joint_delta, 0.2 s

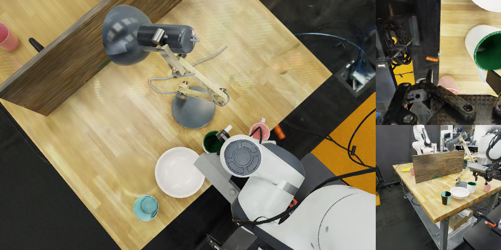R joints -26 3 9 -160 -31 163 104, 359 -107 107, -1 -15 -99, 100 -4 -1, 88. Camera 418 37 1064, 10 -10 -99, -71 -71 0

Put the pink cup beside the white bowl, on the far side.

R408515493504679527121501
